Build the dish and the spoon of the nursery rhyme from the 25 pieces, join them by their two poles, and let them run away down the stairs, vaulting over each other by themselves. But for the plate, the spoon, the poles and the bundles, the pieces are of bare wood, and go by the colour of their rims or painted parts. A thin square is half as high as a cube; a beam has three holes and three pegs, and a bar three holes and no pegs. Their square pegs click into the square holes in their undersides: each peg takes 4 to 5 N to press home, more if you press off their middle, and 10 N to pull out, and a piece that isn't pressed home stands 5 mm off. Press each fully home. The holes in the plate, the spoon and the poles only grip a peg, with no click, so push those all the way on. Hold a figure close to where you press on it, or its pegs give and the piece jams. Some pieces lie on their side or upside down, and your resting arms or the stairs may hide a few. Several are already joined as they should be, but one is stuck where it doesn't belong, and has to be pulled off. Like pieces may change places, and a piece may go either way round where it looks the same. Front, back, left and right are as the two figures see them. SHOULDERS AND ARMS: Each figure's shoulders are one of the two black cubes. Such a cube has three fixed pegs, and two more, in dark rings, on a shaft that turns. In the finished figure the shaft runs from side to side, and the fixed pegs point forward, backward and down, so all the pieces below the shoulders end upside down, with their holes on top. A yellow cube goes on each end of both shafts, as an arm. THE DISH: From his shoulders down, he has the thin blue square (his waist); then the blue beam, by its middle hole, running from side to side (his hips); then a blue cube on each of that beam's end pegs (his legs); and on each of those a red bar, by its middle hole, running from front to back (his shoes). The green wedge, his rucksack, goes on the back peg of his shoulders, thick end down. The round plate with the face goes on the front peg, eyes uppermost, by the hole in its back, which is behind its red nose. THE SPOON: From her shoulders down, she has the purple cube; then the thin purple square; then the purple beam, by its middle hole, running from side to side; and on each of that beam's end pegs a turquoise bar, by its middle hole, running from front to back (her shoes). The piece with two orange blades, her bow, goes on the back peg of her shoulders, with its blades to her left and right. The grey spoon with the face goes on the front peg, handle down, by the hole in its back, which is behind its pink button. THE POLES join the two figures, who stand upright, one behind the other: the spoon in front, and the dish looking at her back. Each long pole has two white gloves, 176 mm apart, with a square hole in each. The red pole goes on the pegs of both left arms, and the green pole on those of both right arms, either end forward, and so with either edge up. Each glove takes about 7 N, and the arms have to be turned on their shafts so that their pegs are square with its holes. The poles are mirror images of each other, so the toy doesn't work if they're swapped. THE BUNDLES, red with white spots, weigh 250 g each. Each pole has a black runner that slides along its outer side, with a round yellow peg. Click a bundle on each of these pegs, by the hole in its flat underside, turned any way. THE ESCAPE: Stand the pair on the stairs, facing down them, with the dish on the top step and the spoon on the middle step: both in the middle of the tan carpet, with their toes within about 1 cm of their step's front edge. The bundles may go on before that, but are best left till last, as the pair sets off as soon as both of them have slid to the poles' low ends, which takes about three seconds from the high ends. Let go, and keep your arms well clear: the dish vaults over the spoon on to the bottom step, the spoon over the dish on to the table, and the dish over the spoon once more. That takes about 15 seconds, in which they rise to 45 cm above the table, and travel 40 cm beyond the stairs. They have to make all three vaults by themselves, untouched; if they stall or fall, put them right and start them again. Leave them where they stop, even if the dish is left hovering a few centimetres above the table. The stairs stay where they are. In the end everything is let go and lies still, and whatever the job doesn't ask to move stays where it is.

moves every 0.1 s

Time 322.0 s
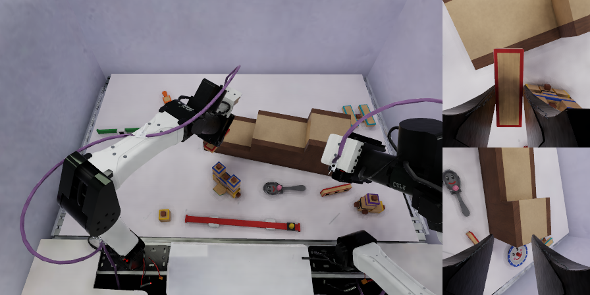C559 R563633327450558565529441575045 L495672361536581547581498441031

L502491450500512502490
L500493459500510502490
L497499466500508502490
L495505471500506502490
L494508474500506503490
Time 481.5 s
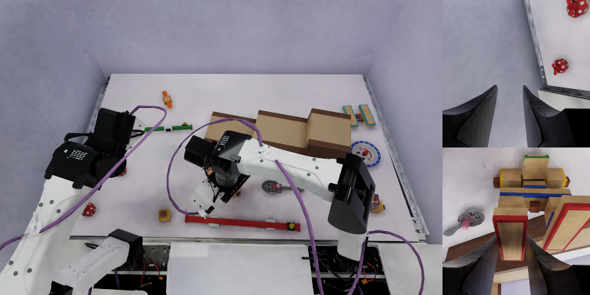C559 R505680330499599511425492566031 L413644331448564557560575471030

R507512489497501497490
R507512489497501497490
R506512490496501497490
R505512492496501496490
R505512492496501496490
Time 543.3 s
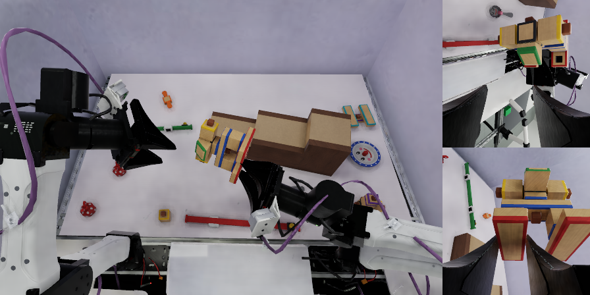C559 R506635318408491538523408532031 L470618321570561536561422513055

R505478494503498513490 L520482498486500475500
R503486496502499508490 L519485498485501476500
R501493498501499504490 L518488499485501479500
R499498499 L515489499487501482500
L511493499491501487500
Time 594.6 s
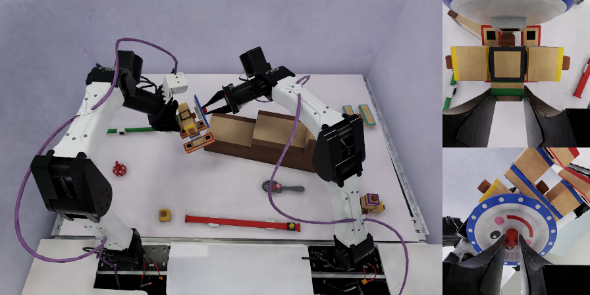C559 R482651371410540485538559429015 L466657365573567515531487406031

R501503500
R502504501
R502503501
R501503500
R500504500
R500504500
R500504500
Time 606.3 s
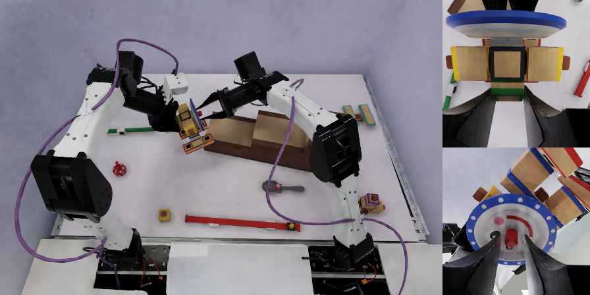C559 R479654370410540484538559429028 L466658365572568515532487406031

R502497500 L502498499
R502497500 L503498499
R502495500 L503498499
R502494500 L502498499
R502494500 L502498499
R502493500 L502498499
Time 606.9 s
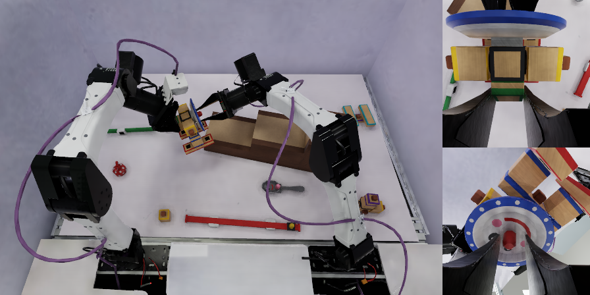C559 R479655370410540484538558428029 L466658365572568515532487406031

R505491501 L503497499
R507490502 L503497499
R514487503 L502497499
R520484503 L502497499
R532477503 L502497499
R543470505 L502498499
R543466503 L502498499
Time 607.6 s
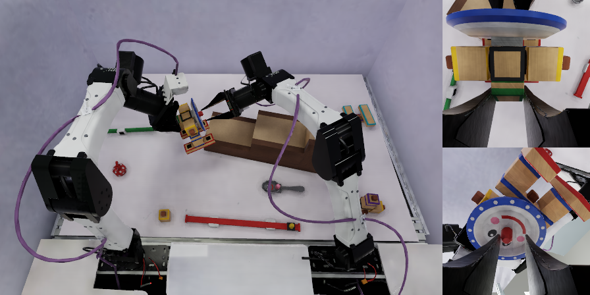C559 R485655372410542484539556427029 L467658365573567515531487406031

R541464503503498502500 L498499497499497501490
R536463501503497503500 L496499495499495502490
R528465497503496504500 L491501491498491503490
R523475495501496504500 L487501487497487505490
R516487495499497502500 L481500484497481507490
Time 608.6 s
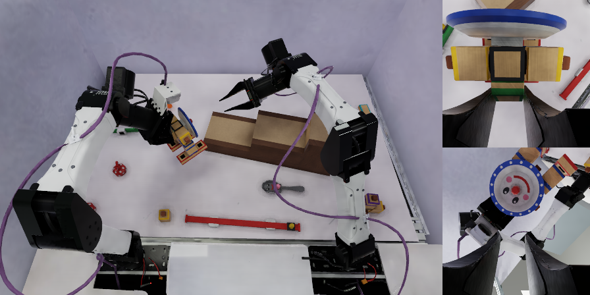C559 R497647373411542485540558429029 L460661356561573530559484421031

R504488499500499503500 L471512507499466507490
R504490499500499503500 L471512508500466507490
R504491499500499503500 L470514507501466508490
R504490499500499503500 L470514505502466509490
R504491499500499503500 L469516503502466510490
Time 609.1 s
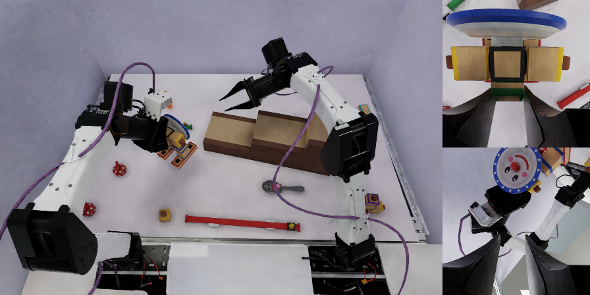C559 R497647373411542485540558429029 L453668354544578544582485445031

R504491500500499503500 L469517502502466511490
R504490499500499503500 L469519502503467512490
R504490499500499503500 L470520501504469512490
R504490499500499503500 L473514504505474511490
R504491499500499503500 L476511507506478509490
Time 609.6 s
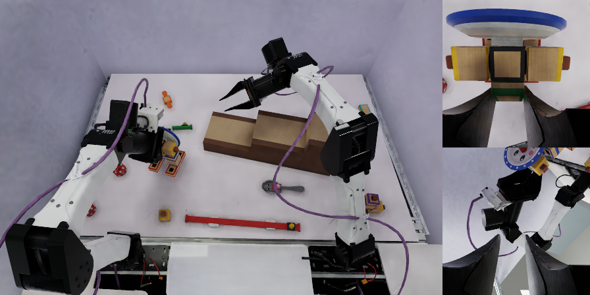C559 R497647373411542485540558429029 L446677350524583550595491470031

R504490499500499503500 L480507510507482508490
R504491500500499503500 L482507510507485507490
R504492500 L484507508506487507490
R504492500 L485504509506489507490
R503492500 L486503510507490506490
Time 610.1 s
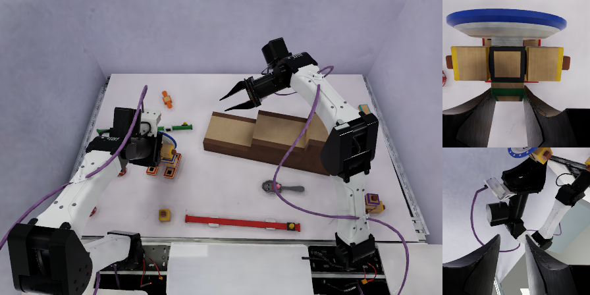C559 R497646373410542484539559429029 L444682350516584552598494479031

R503492500 L487502510507492506490
R503492500 L488503510507492505490
R503492500 L488501510506493505490
R503492500 L488499510506493505490
R503492500 L488496510506493505490
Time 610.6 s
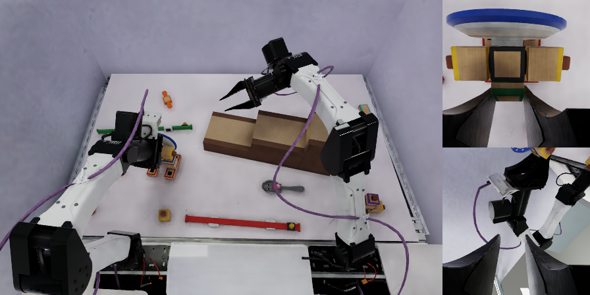C559 R498646373410541484539559429029 L444685350515583553598495480031

R503493500 L488496510506493505490
R503494500 L488496509505493505490
R502497500 L488496508505493506490
L488496508505493506490
L488496508505493506490
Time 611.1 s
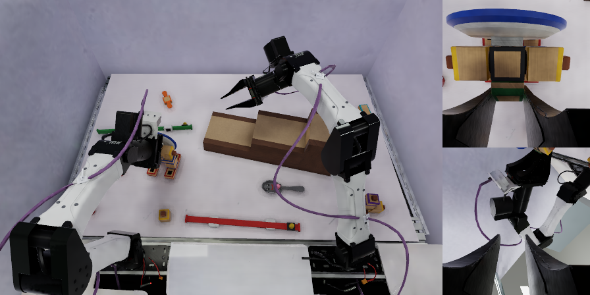C559 R498645373410540484539559429029 L444685350515583554598495480031

L489496508505494505490
L489496508505494505490
L489496508505494505490
L489496508505494505490
L489496507505494505490
L489496508505494505490
L489496507504494505490
L490496506504495504490
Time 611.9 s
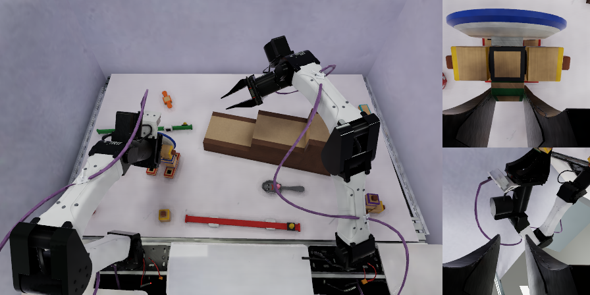C559 R498644373410540484539559430029 L443685351514582555598496481031

L491496506504495504490
L491496506504495504490
L491496506503495504490
L491497505503495504490
L491496505503495504490
L491497505503495504490
L491497505503495504490
L491497505503495504490
L491497505503495504490
L491496505503495504490
L492497505503496504490
L494497504503497503490
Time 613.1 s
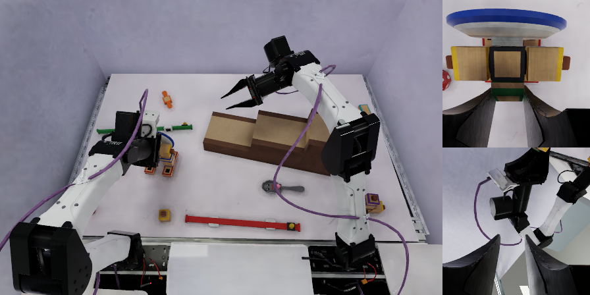C559 R498644373410540484539559430029 L442685352511582556599498484031

L496497503502498502490
L497498502502498502490
L497498502
L497498502
L497498502
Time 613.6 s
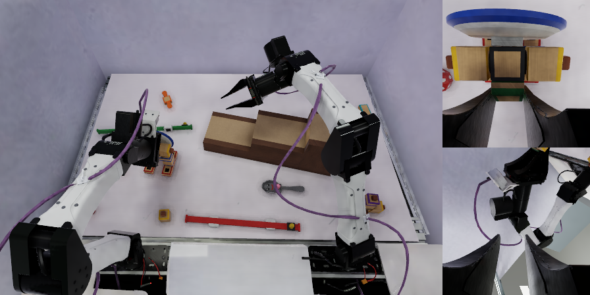C559 R498644373410540484539559430029 L442684352510582557599499484031

L497498502
L498498502
L498498502
L499499501
hold
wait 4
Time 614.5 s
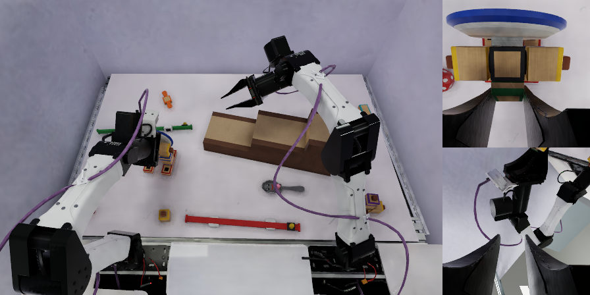C559 R498644373410540484539559430029 L441684352509581558599500485031

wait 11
L500502500
L500505500
L500507500
L500508500501500499490
L500506501
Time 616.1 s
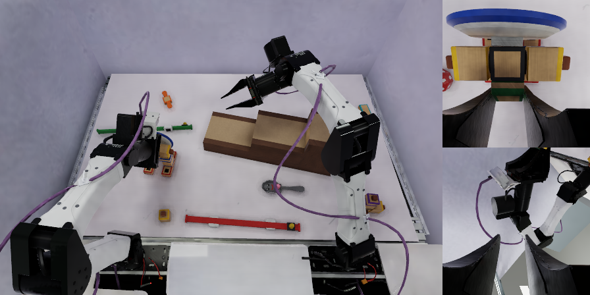C559 R498644373410540484539559430029 L441686352508581558599500485031

L500505502
L499504502
L499505501
L500504500
L500504499
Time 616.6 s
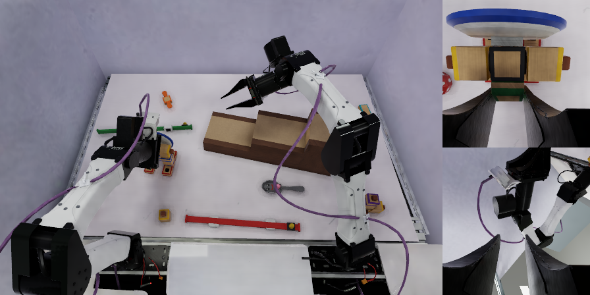C559 R498644373410540484539560430029 L441687352508580560599500485031

L500504499
L499504499
L500501499
L500499499
hold
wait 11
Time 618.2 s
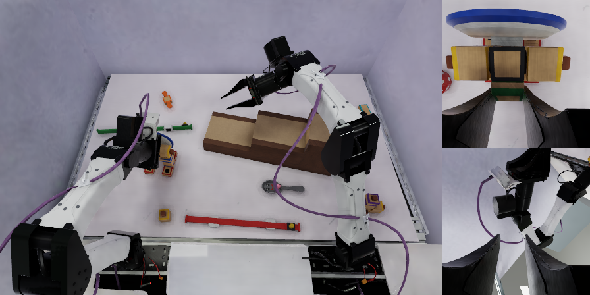C559 R498644373410540484539560430029 L441687352509580559599500485031

hold
hold
hold
L500499501501500500517
L500499501501500500517
L500499501501500500516
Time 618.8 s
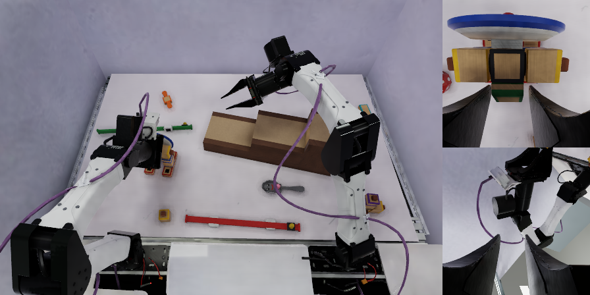C559 R498644373410540484539560430029 L441686352509580559599500485046

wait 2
L499502500
L499502500
hold
L499502499
L499499497
L499497495
L499491491
L498485487
L498472482497503501500
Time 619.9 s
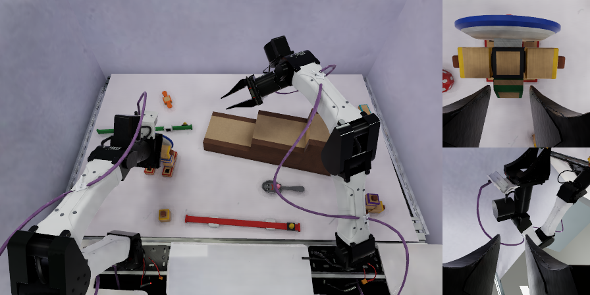C559 R498644373410540484539560430029 L441683352510579561599500485047

L497462479496506502500
L497457488493513503500
L498460495490519504500
L498471504487523505500
L499483510485526505500
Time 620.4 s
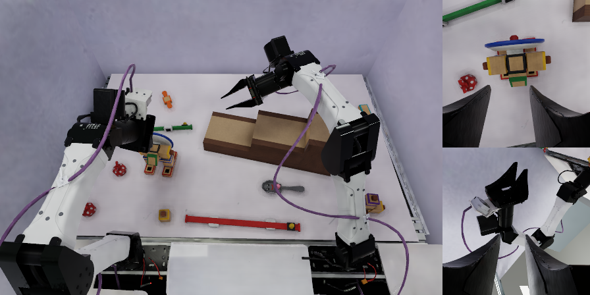C559 R498644373410540484539560430029 L440662356515578560596503472047

L499494513484528504500
L498497515486529503500
L497500518488530502500
L497503518489531501500
L496509518489531500500
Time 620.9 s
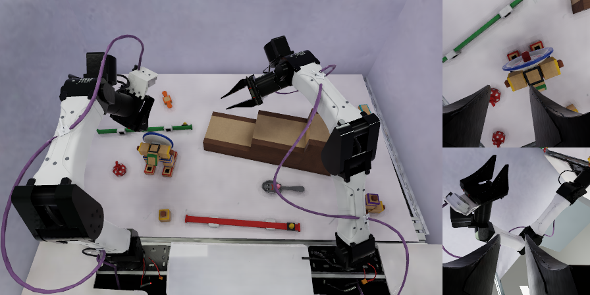C559 R498644373410540484539560430029 L437658369527584546583504444047

L495514518489531499500
L493520515489531497500
L492524514489531496500
L490528512490531495500
L489531511491531495500
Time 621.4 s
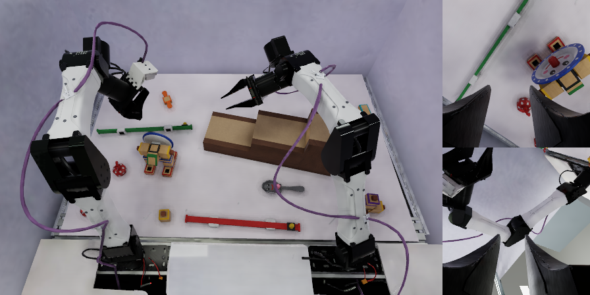C559 R498644373410540484539560430029 L430664382539587530562500421047

L488535508492531494500
L488536505493530493500
L495528497494524493500
L495528496495523493500
L494529496497523493500
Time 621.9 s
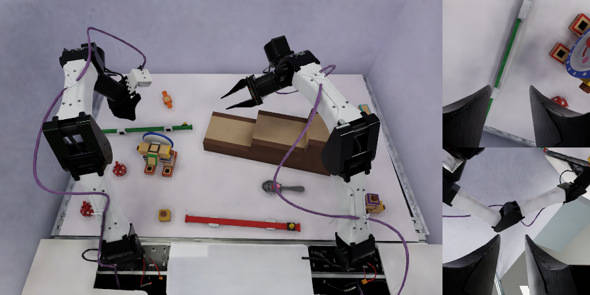C559 R498644373410540484539560430029 L423675390546587517537499407047

L496525497497520493500
L493532495497519493500
L495533492496518492500
L497530493497518492500
L501523493497514492500
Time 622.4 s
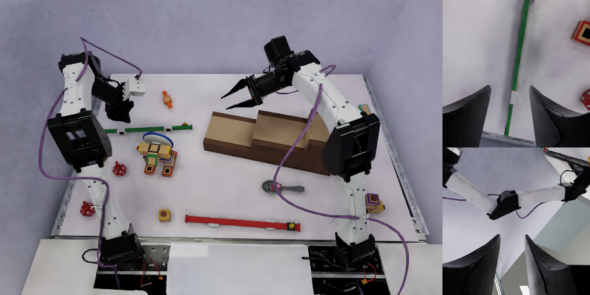C559 R498644373410540484539560430029 L416685394551586511518502402047

L506522490496512493500
L511519488495510493500
L512517488495508493500
L512520488494506493500
L512521487493505493500
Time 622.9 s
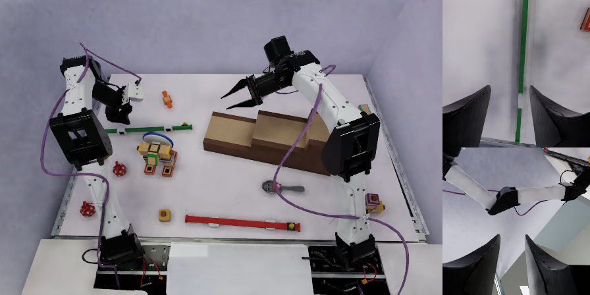C559 R498644373410540484539560430029 L415689395552585509508505400047

L511520487493504493500
L513521486492503493500
L515522486492502493500
L516522485491502493500
L516518486492501493500
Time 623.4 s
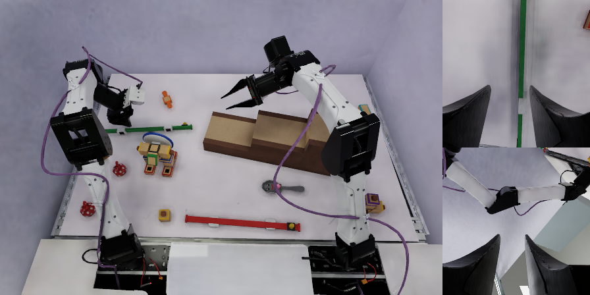C559 R498644373410540484539560430029 L415693395553585508506505400047

L515513487493501493500
L515512486492501493500
L514510486492501494500
L515509486492501494500
L514509486492501494500
L514509486492501494500
L514509486492501494500
L514509486492501494500
L514509486492501494500
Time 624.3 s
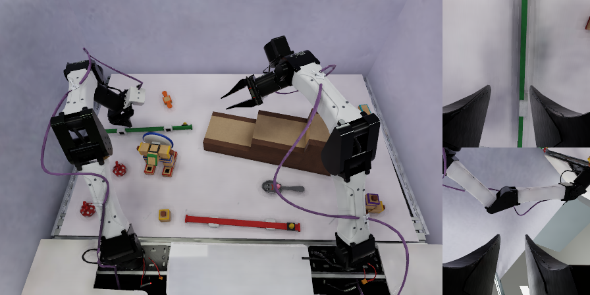C559 R498644373410540484539560430029 L415694395553584508507505400047

L512509486492501494500
L510509486493501495500
L508507489494501496500
L506503492496501498500
L505500495497501498500
